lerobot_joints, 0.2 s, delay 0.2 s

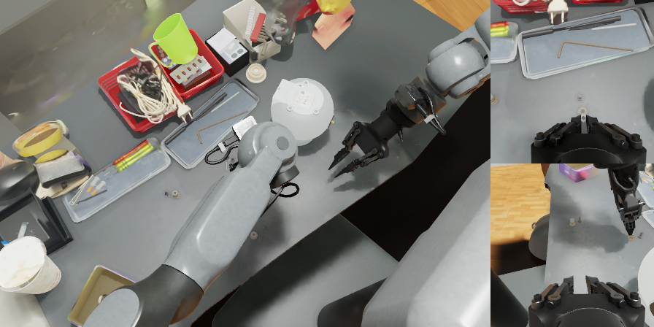R joints 44 12 -136 119 42 7 -10, 254 -152 77, 18 68 -71, 97 -26 0, 21. L joints 6 -68 63 -95 -119 23 -70, 418 -39 29, 33 -9 -94, -26 -97 1, 10. Camera 169 229 973, 25 -27 -93, -74 -67 0
{"right_j1.pos": 44.4, "right_j2.pos": 11.8, "right_j3.pos": -136.2, "right_j4.pos": 119.2, "right_j5.pos": 41.5, "right_j6.pos": 7.3, "right_j7.pos": -9.9, "right_grip.pos": 24, "left_j1.pos": 6.1, "left_j2.pos": -68.2, "left_j3.pos": 62.9, "left_j4.pos": -94.8, "left_j5.pos": -118.5, "left_j6.pos": 22.7, "left_j7.pos": -70.0, "left_grip.pos": 11}

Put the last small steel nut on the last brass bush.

{"right_j1.pos": 44.4, "right_j2.pos": 11.8, "right_j3.pos": -136.2, "right_j4.pos": 119.2, "right_j5.pos": 41.5, "right_j6.pos": 7.3, "right_j7.pos": -9.9, "right_grip.pos": 24, "left_j1.pos": 3.7, "left_j2.pos": -69.1, "left_j3.pos": 65.2, "left_j4.pos": -92.6, "left_j5.pos": -119.8, "left_j6.pos": 22.0, "left_j7.pos": -67.9, "left_grip.pos": 0}
